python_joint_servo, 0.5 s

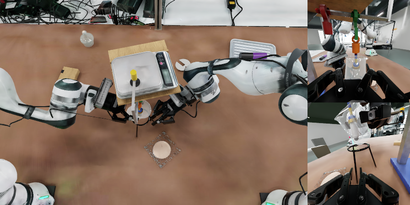R joints 13 51 26 -103 66 121 -135, 353 24 52, -54 79 -30, 84 51 -16, 26. L joints 46 65 -77 -139 -58 154 146, 344 74 198, -24 -97 -10, -97 24 0, 68. Camera 3 0 1023, 42 2 -91, 3 -100 -1
right.servo_j([0.228, 0.893, 0.460, -1.798, 1.159, 2.116, -2.357])
right.gripper.move(0.026)
left.servo_j([0.811, 1.141, -1.342, -2.424, -1.005, 2.696, 2.542])
left.gripper.move(0.068)

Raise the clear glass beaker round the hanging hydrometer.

right.servo_j([0.200, 0.868, 0.457, -1.814, 1.142, 2.093, -2.352])
left.servo_j([0.812, 1.141, -1.342, -2.424, -1.005, 2.693, 2.542])
left.gripper.move(0.028)
